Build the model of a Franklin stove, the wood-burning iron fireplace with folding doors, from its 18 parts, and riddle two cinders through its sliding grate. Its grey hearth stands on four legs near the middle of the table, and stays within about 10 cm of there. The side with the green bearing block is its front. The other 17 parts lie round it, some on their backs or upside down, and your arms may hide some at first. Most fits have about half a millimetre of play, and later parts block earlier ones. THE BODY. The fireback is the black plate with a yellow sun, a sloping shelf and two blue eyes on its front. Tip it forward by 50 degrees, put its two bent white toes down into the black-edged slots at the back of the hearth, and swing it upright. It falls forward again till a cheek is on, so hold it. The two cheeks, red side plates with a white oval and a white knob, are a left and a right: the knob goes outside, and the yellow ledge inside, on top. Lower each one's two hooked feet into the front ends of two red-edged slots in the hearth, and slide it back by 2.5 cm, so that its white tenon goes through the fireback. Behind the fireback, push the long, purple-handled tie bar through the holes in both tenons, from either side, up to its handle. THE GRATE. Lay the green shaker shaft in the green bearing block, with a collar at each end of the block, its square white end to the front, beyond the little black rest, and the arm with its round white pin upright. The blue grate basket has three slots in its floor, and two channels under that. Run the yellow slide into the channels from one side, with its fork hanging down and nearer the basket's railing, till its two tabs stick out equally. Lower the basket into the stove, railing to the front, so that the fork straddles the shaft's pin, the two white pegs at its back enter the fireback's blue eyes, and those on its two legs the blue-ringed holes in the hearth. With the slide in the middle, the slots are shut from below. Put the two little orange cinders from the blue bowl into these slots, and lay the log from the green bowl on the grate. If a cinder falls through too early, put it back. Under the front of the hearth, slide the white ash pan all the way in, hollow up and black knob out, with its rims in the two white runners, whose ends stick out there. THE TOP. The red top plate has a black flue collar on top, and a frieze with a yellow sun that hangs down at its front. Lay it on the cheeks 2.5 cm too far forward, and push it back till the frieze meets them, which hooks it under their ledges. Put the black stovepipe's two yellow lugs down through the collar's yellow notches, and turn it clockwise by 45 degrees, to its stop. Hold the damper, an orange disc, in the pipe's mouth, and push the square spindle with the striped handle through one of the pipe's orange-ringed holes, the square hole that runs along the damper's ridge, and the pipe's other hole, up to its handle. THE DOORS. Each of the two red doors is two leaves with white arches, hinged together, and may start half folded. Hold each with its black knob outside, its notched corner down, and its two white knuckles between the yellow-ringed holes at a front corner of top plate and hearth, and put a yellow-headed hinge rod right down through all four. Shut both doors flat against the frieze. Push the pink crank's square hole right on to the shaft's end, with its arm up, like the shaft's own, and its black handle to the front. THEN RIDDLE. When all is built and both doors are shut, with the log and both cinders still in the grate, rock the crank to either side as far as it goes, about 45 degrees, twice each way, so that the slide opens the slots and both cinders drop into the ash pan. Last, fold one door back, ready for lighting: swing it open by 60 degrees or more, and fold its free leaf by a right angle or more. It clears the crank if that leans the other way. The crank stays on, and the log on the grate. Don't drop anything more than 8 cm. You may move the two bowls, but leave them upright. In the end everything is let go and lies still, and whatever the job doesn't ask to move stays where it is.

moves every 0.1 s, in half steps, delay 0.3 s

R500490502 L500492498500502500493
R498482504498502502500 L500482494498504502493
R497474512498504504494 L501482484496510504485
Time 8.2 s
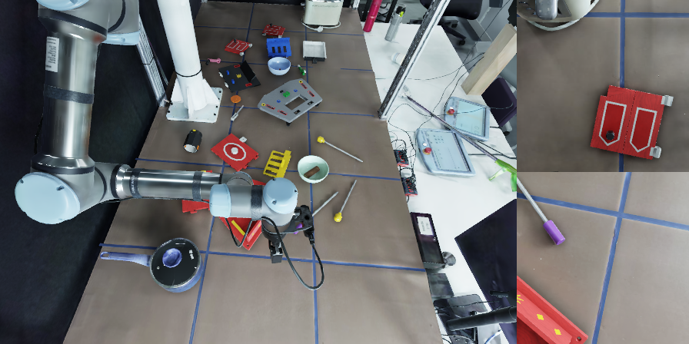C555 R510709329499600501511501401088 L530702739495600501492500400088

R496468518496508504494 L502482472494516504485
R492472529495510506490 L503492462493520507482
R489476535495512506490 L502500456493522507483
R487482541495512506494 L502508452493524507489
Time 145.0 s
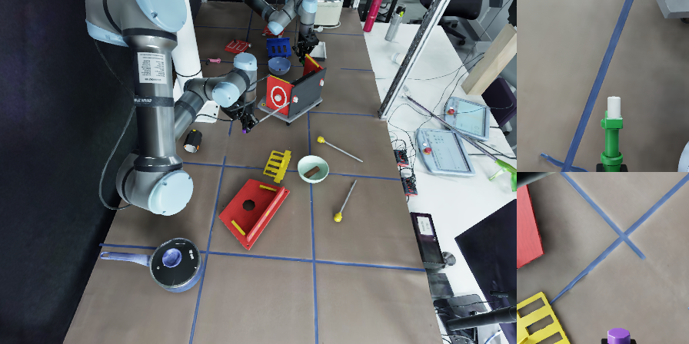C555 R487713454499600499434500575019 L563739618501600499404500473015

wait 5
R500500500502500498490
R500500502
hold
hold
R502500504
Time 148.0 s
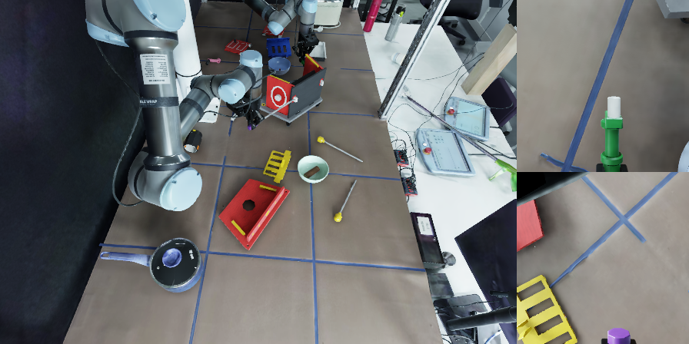C555 R493713460500600500434500575019 L563739618501600499404500473015

R508500505
R508500503
R508500503
R508500503
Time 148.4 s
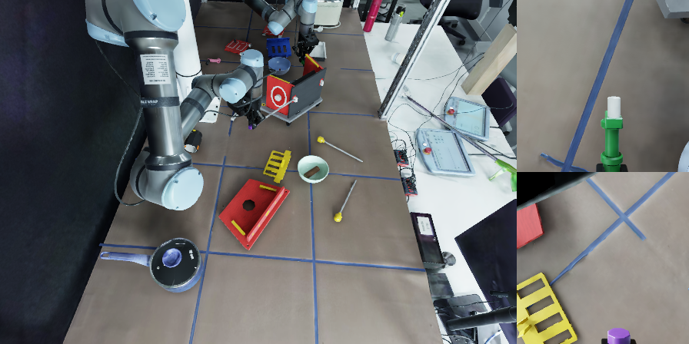C555 R494713460500600500434500575019 L563739618501600499404500473015

R506500505
R506500505
R506500505
R508500505
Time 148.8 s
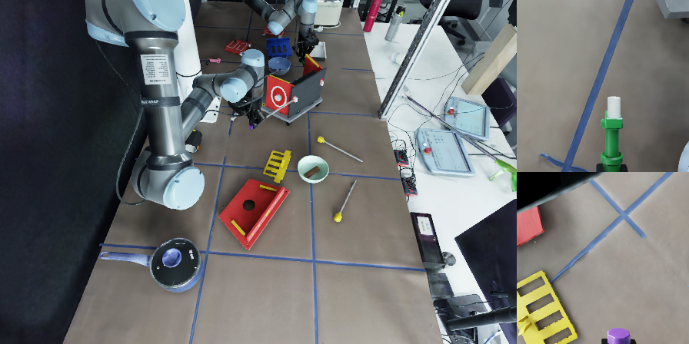C555 R495713461500600500434500575019 L563739618501600499404500473015

R506500503
R506500501
R504500500
hold
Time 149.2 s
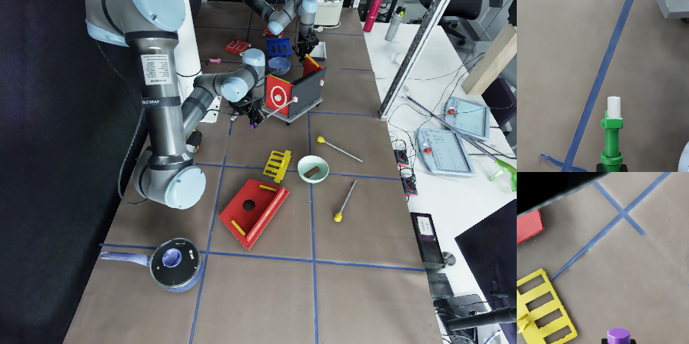C555 R495713462500600500434500575019 L563739618501600499404500473015

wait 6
R500500502
R502500504500500498490
R507500507
R511500513
R520500520
R526500526
R531500530
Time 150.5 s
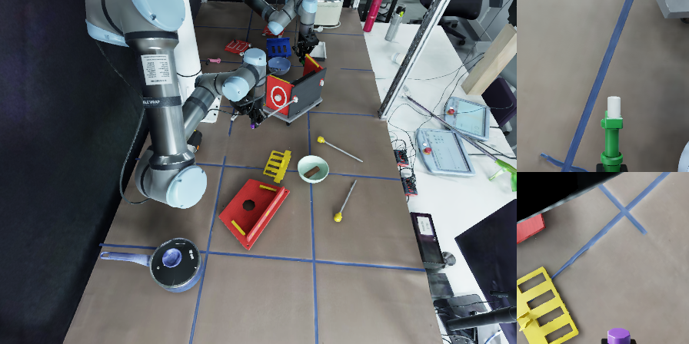C555 R496713462500600500434501575019 L563739618501600499404500473015

R535500531
R535500533
R537500533
R537500533
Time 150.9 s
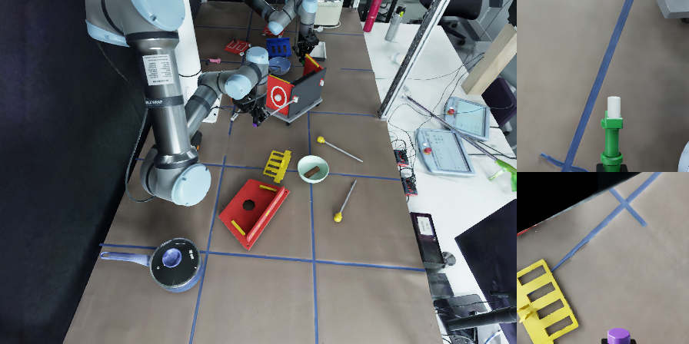C555 R499713465501600499434501575019 L563739618501600499404500473015

R535500531
R535498531
R535498531
R537498533
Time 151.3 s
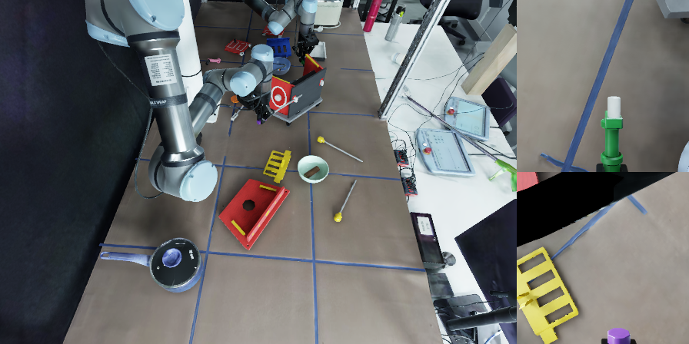C555 R503713468501600499434501575019 L563739618501600499404500473015

R537500533
R537500535
R537500535
R537500535
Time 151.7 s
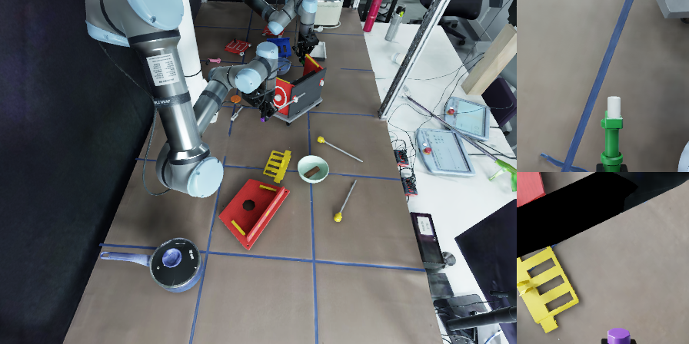C555 R508713472501600499434501575019 L563739618501600499404500473015

R535500531
R535500531
R535500531
R537498533
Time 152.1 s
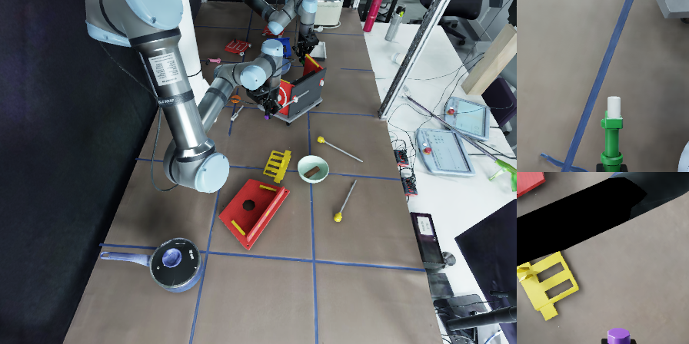C555 R512713476501600499434501575019 L563739618501600499404500473015

R537498533
R537498535
R537500535
R537500535
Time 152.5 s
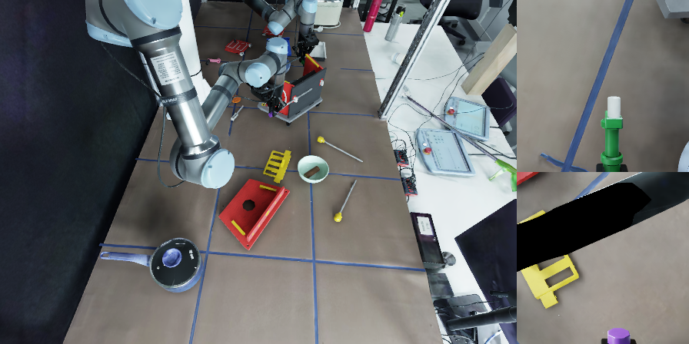C555 R516713480501600499434501575019 L563739618501600499404500473015

R535500533
R535500531
R533500529
R526500524
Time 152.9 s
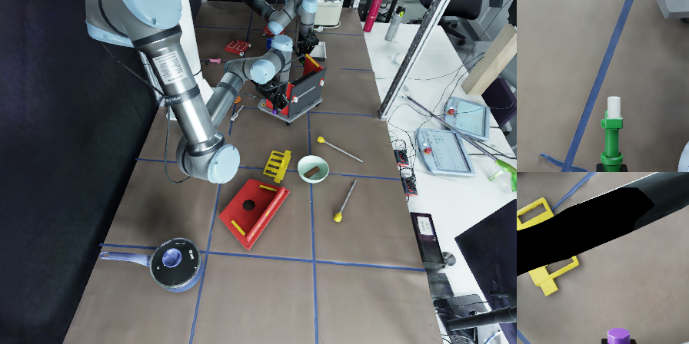C555 R521713484501600499434501575019 L563739618501600499404500473015

R524498522
R522498520
R520498518
R515500515
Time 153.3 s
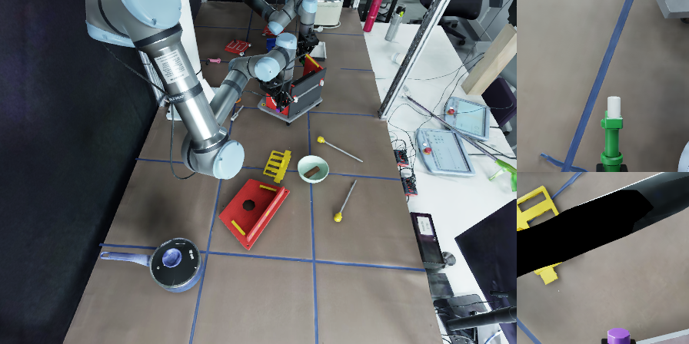C555 R525713487501600499434501575019 L563739618501600499404500473015

R513500513
R511500511
R511498511
R511498511
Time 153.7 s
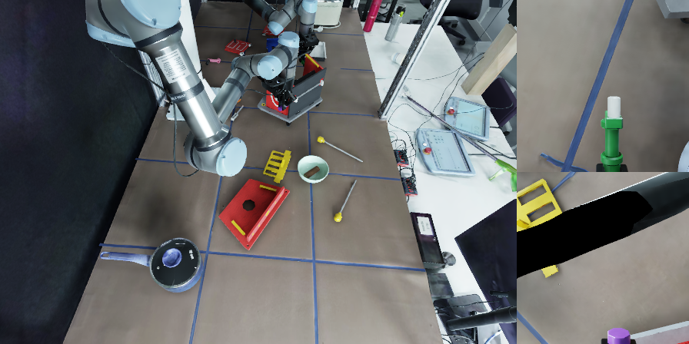C555 R527713489501600499434501575019 L563739618501600499404500473015

R511498511
R511498511
R511500509
R509500509
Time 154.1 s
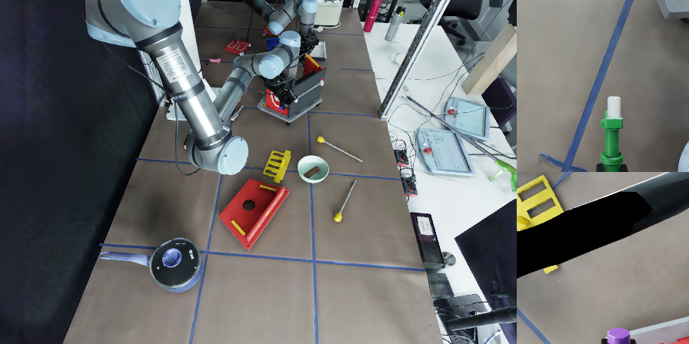C555 R528713491501600499434501575019 L563739618501600499404500473015

R509500509
R509500511
R507500509
R509498507
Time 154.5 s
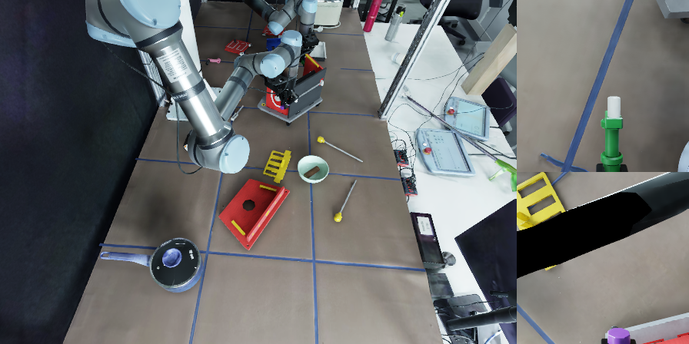C555 R529713492501600499434501575019 L563739618501600499404500473015

R507498507
R507498507
R507498507
R507500507
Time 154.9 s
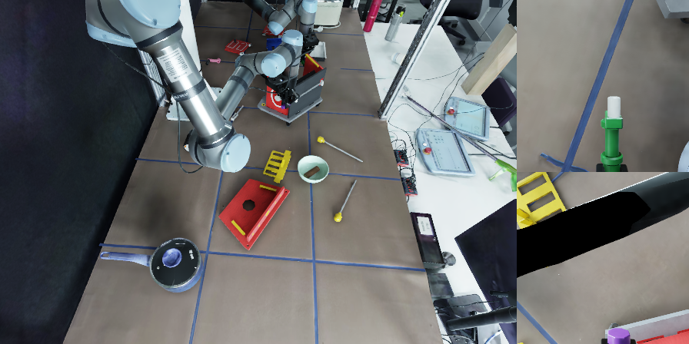C555 R530713492501600499434501575019 L563739618501600499404500473015

R507500507
R506500505
R507500507
R507500507
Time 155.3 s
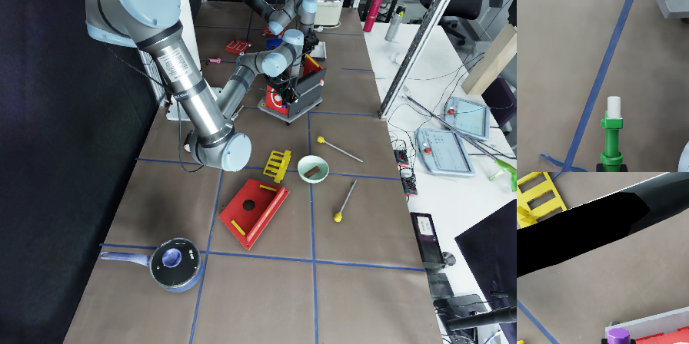C555 R531713493501600499434501575019 L563739618501600499404500473015

R507498507
R504498506
R504498506
R504500506
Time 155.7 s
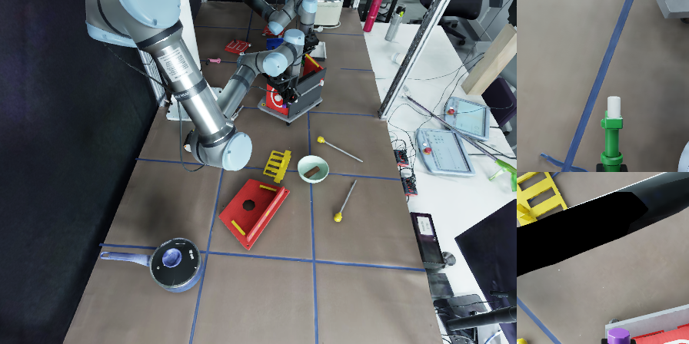C555 R532713494501600499434501575019 L563739618501600499404500473015

R507500507
R506500505
R504500506
R502500504
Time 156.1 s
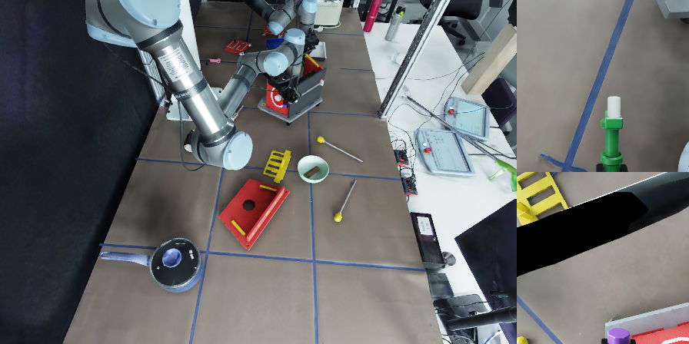C555 R532713494501600499434501575019 L563739618501600499404500473015

hold
hold
hold
R498498500
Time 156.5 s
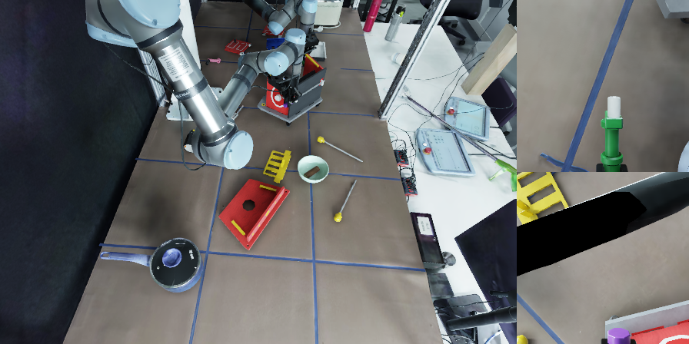C555 R533713495501600499434501575019 L563739618501600499404500473015

R494498497
R491496493500500498490
R487496489
R485496487
R483498487
R481498488
R481500488
R481500488
R481500488
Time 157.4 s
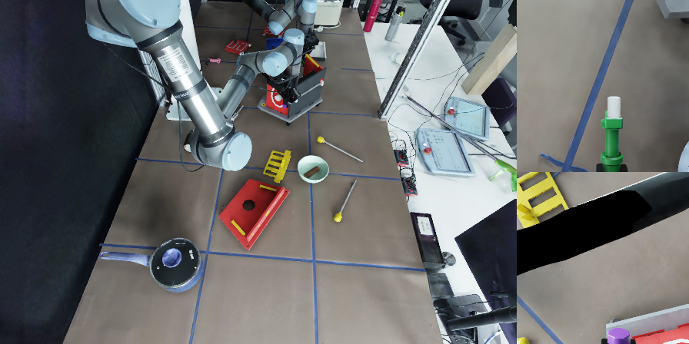C555 R532713493501600499434501575019 L563739618501600499404500473015

R481500488
R481500486
R481500486
R481500486
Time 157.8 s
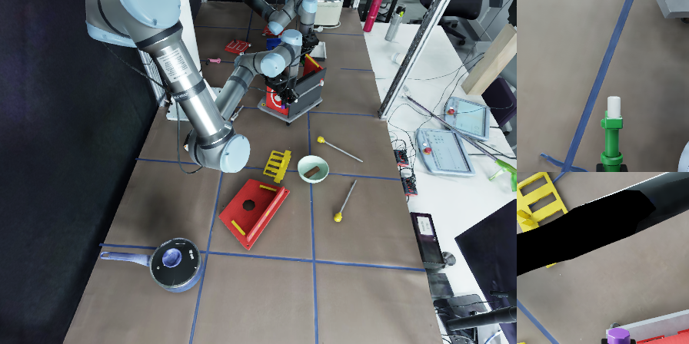C555 R530713492502600499434502575019 L563739618501600499404500473015

R476500482
R470500476
R466500473
R461500469
